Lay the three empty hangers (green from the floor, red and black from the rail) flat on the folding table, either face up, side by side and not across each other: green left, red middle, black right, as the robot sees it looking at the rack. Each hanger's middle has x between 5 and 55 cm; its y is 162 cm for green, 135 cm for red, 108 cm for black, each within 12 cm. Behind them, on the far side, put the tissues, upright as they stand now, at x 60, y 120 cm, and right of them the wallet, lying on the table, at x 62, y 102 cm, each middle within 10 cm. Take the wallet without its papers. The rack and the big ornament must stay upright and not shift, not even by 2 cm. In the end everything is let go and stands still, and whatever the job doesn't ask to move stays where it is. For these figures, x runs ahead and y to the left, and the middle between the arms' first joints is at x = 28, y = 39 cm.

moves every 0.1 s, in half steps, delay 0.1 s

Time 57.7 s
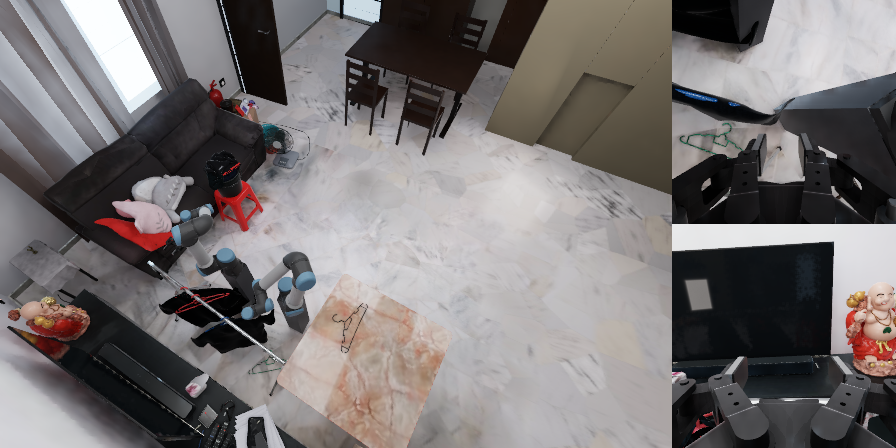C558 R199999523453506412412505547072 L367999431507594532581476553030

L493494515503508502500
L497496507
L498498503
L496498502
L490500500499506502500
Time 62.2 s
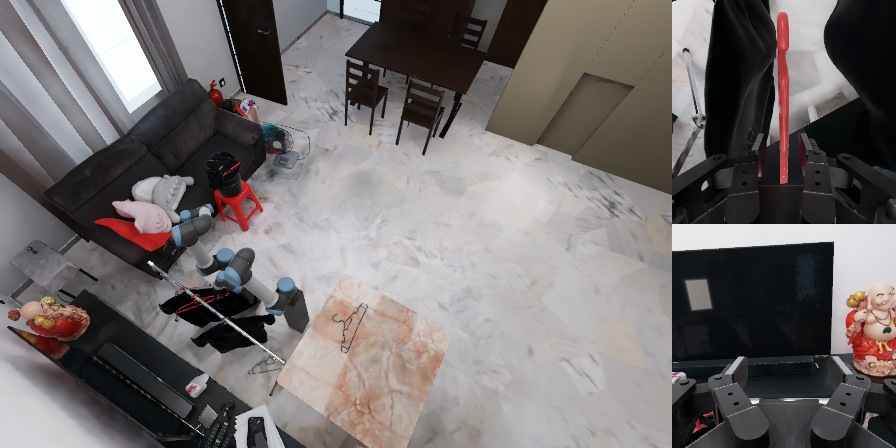C558 R199999523453506412412505547072 L273999464457589482537499407030

hold
hold
L500498500500500500470
L500498500500500500470
L500498500500500500470
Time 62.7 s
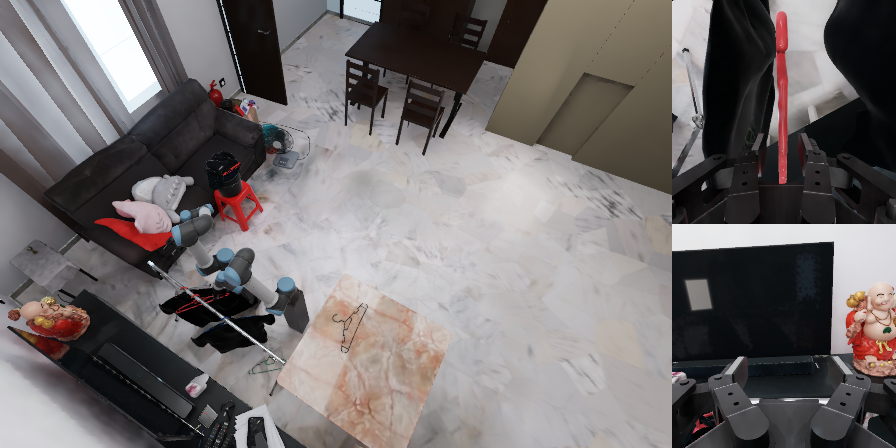C558 R199999523453506412412505547072 L273999464457589482537499407030

hold
L500498500500500500482
L500498500500500500493
L500498500500500500493
L500498500500500500493
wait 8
L502484501
L503468500
L506462502
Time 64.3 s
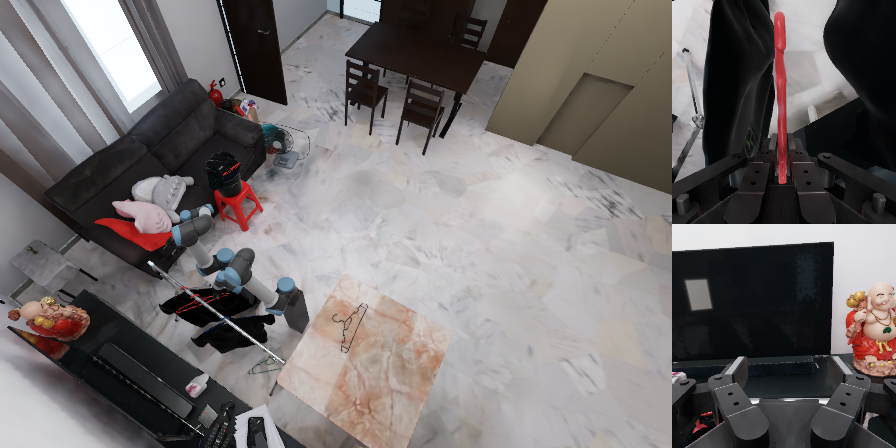C558 R199999523453506412412505547072 L273999464458589482537499407007

L510462503
L524460509
L537460514
L546458519
L552458521
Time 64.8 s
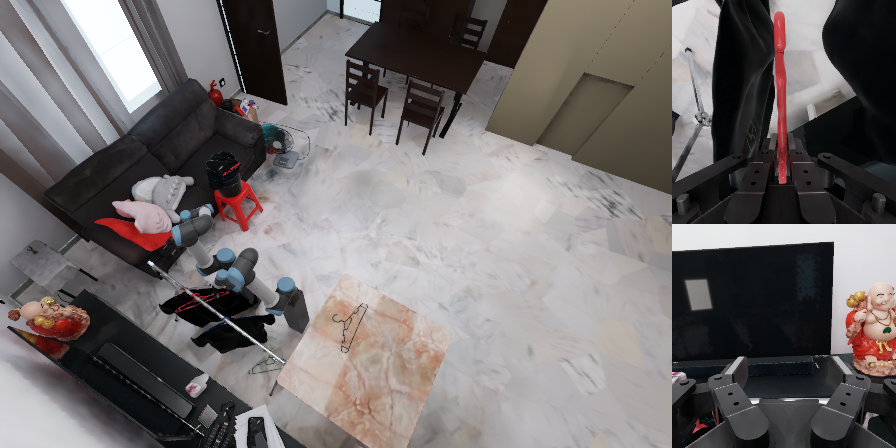C558 R199999523453506412412505547072 L275999465458589482537499407007

L577438531506504487493
L603420541513506474493
L627402543519510464493
L644388544523510455493
L617412532519508464493
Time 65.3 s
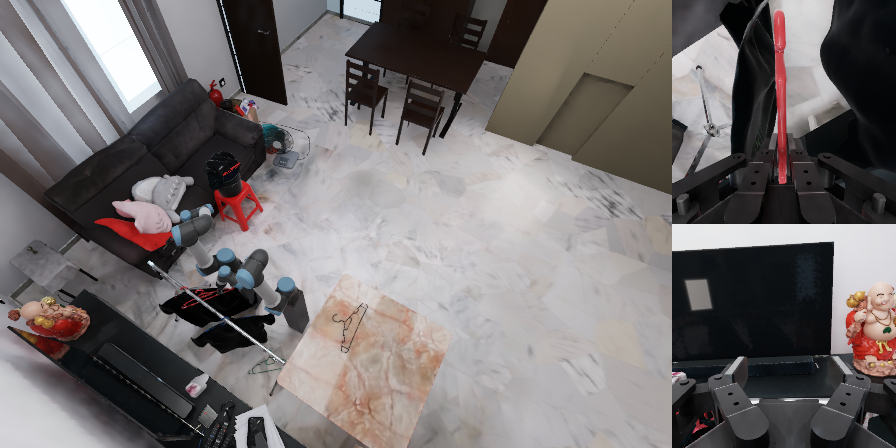C558 R199999523453506412412505547072 L287999469465593487535500406007

L621406522519510469493
L623400516522512476493
L628386503526516490493
L637374492529520502493
L607402488522516507493
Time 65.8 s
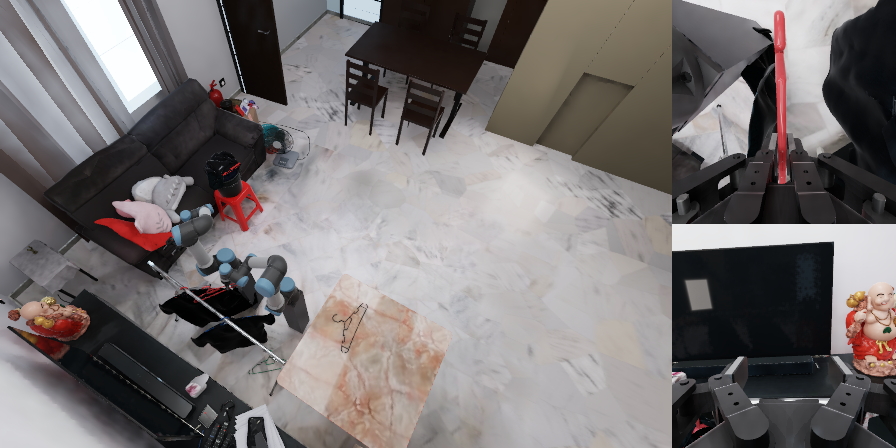C558 R199999523453506412412505547072 L305999473479598500529506405007

L602398474525518517493
L600392462526520526493
L598378445531522532493
L598364432533524536493
L575394445526518528493
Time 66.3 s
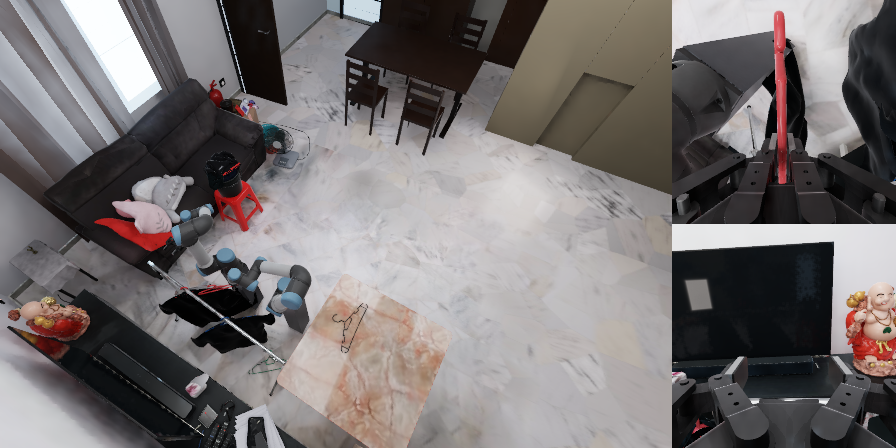C558 R199999523453506412412505547072 L321999468470594516518522404007

L564386436526518531493
L555380428528518532493
L540404440521514525493
L527428457515510520493
L516456474508506512493
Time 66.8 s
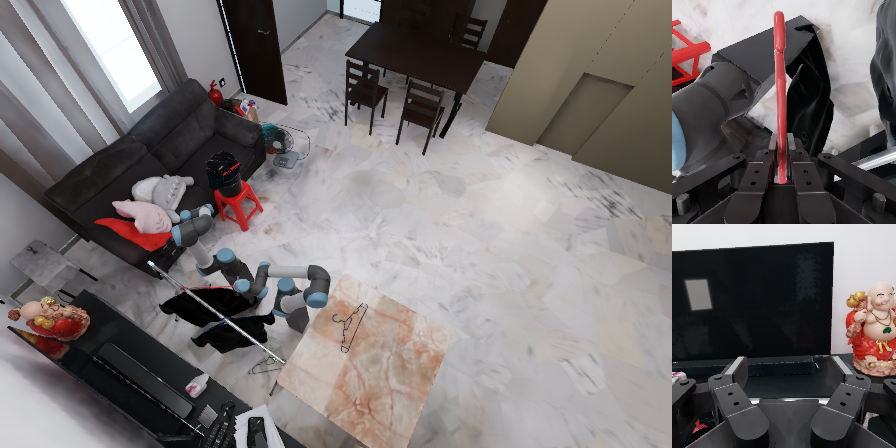C558 R199999523453506412412505547072 L331999458458585533505538407007

L507478488505504507493
L502488494
L500494497
hold
hold
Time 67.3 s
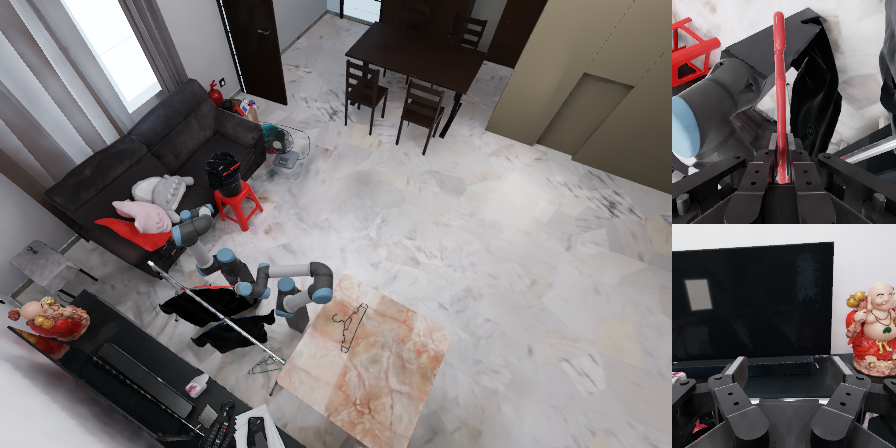C558 R199999523453506412412505547072 L332999456455582536501541409007

hold
hold
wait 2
L499502494498496499493
L500504477498490499493
L502508450498478499493
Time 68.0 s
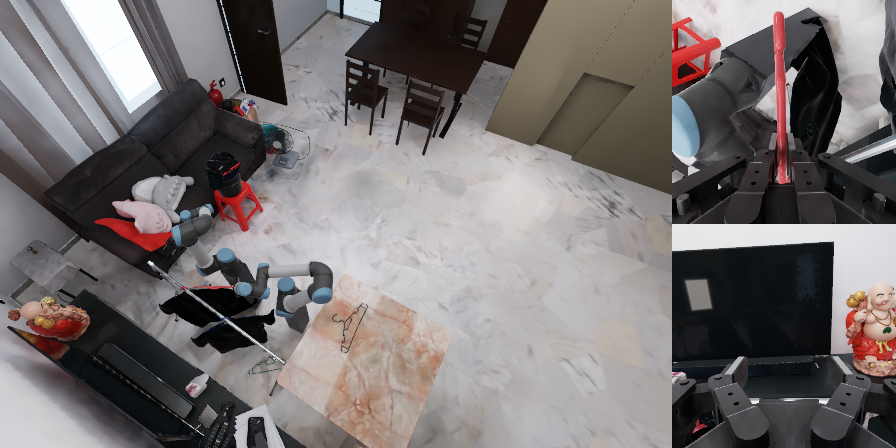C558 R199999523453506412412505547072 L332999456456582536501541409007

L505512414498464496493
L511516373498446493493
L525522338499432492493
L542526303497416490493
L565528278499404489493
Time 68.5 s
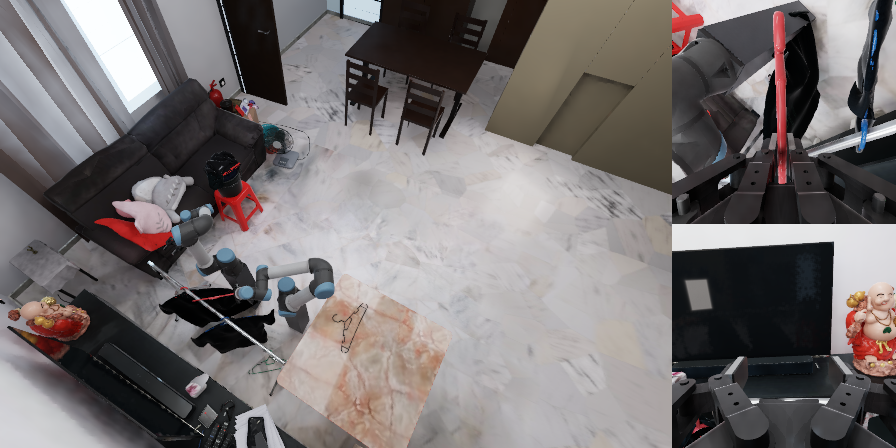C558 R199999523453506412412505547072 L333999442451584525521539411007

L594530258499394489493
L584524308499416492493
L612524303501410493493
L641526298501402493493
L681528286502388491493
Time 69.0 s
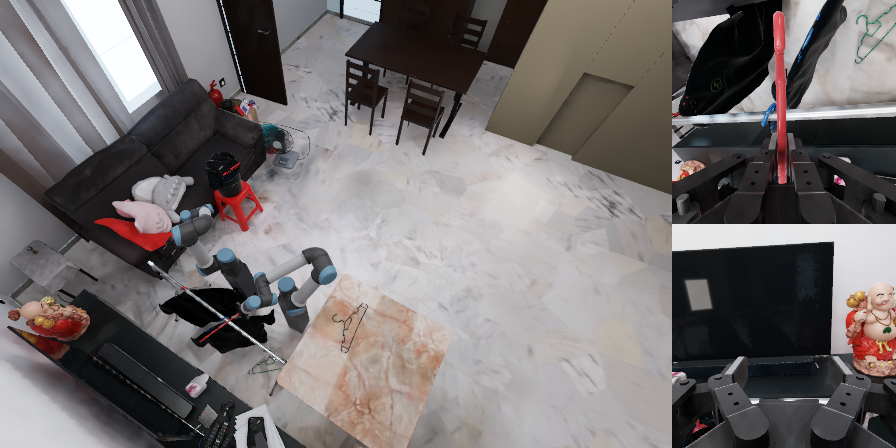C558 R199999523453506412412505547072 L344999410450586501562537431007

L655524332501410493493
L686526334502402491493
L715526346502398491493
L678520383502418494493
L710522388502410494493
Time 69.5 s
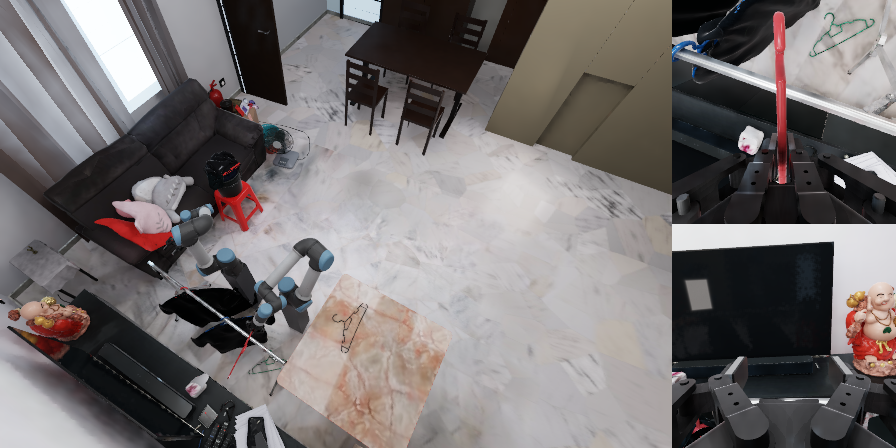C558 R199999523453506412412505547072 L370999383460589478590534471007

L735522401502404494493
L691518427501424496493
L718518439501416496493
L730520456502414494493
L749520471502408494493
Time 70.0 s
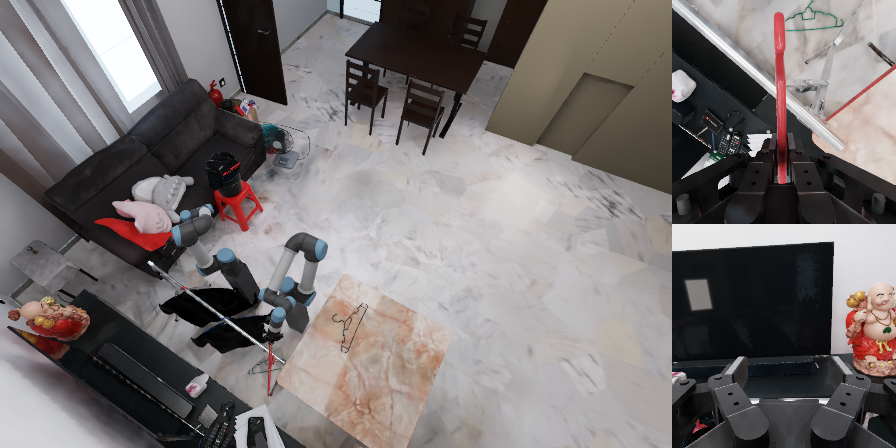C558 R199999523453506412412505547072 L401999369476590464594531513007

L753520487502408494493
L740520505501414496493
L710516516501424496493
L672512522500438497493
L625510520500454497493
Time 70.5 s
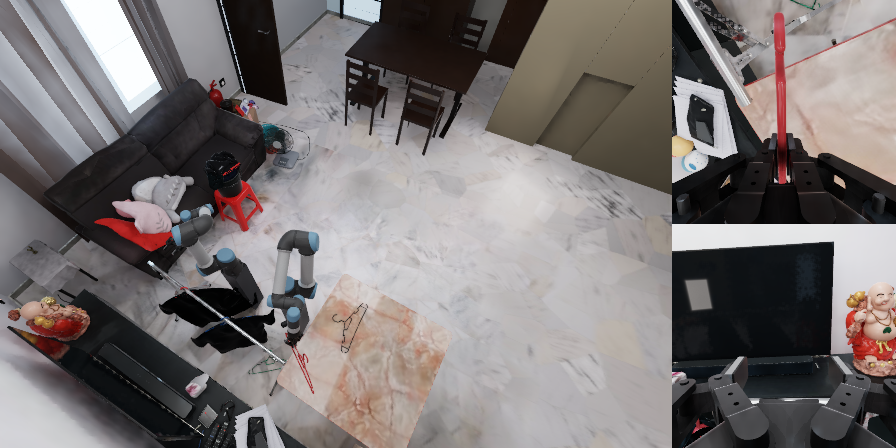C558 R199999523453506412412505547072 L436999367496591459580528554007

L580506515500470497493
L548502510500484500493
L525502507500492500493
L512500504
L506500502
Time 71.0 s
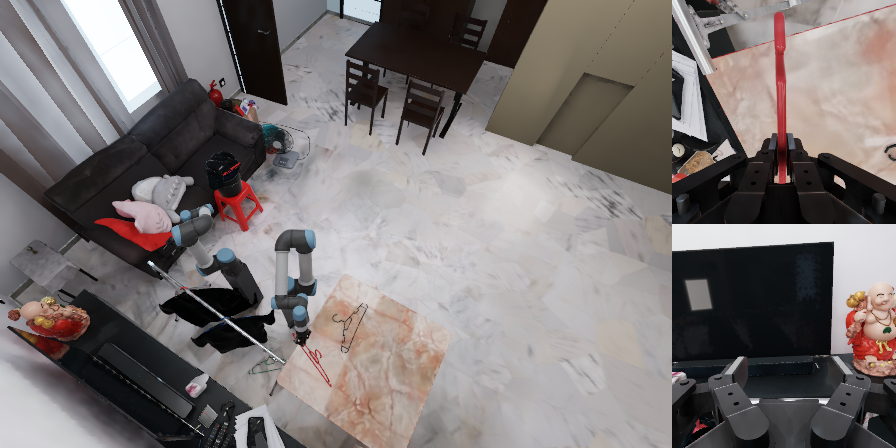C558 R199999523453506412412505547072 L448999369503591459571527565007

hold
L509498495498496499493
L527498478497484498493
L560496453494468495493
L600496426491448493493
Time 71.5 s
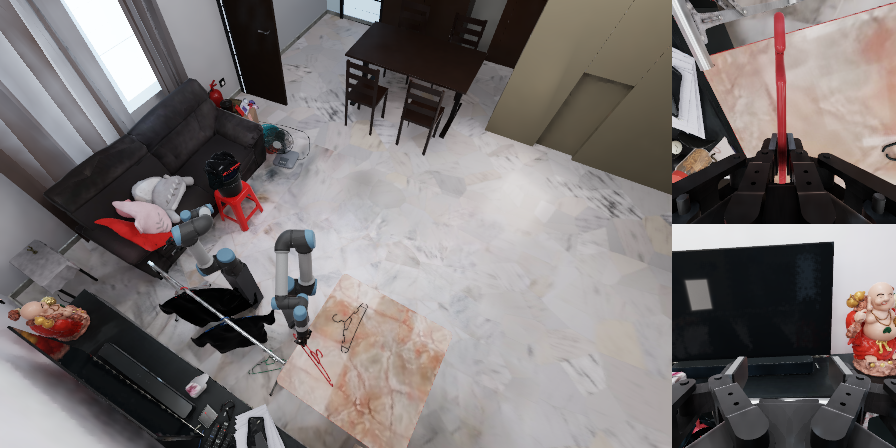C558 R199999523453506412412505547072 L450999368504591459569527567007

L647500400485426490493
L692506382480406487493
L735518373471388485493
L692516400477410487493
L720530407471400485493
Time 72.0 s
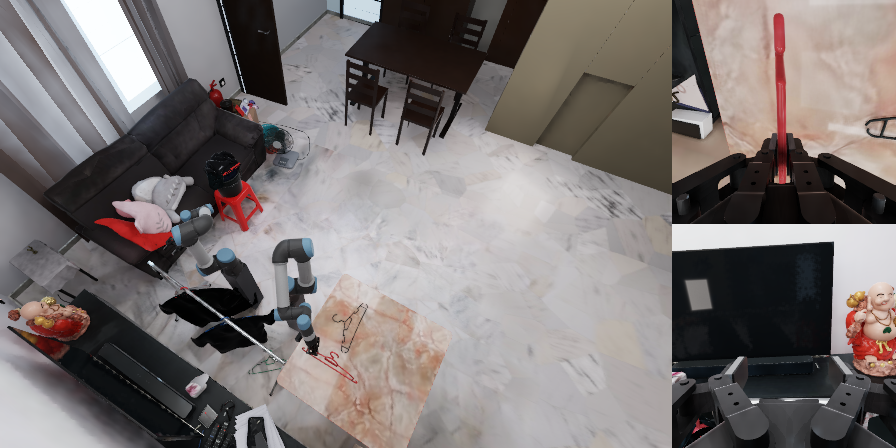C558 R199999523453506412412505547072 L472999354526587457540530586007

L746546420464392484493
L698542441470412486493
L731560454463400483493
L752580476455392479493
L705568487464414481493
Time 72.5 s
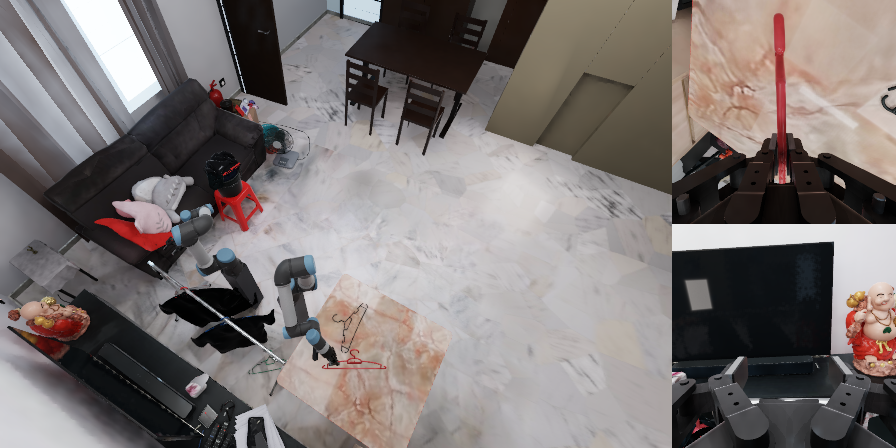C558 R199999523453506412412505547072 L505999342553577464497544590007

L727586510456404478493
L733604538452400474493
L685586538461420479493
L689602561457416473493
L683610582454416471493
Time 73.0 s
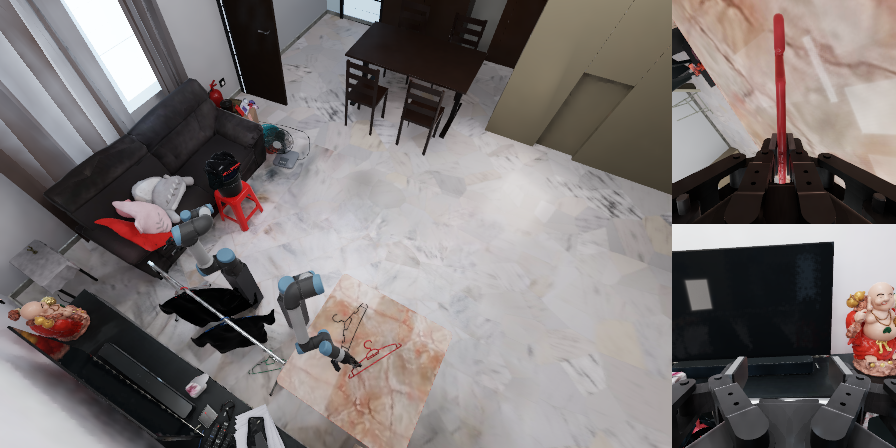C558 R199999523453506412412505547072 L539999344575563481463564567007

L676618600452416467493
L660618610454422468493
L630606606460434470493
L592582586470450476493
L558556559481468485493
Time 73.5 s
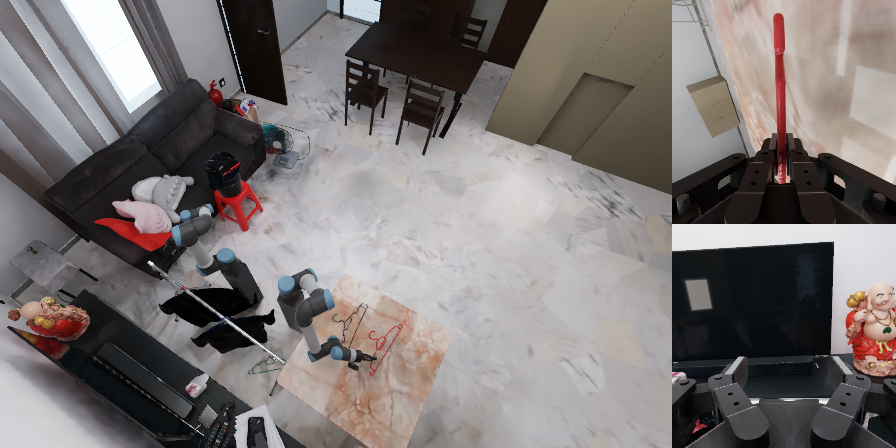C558 R199999523453506412412505547072 L564999357587549501454582532007

L531534535489480491493
L515518517494490495493
L507510508
L502504504
hold
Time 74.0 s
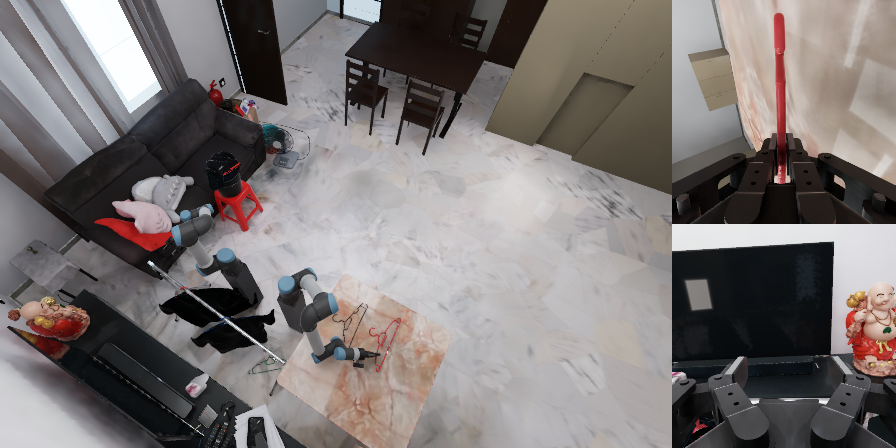C558 R199999523453506412412505547072 L569999363589544508455587522007

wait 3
L498502499
L498504499
L498506499
L498508499
L498508499
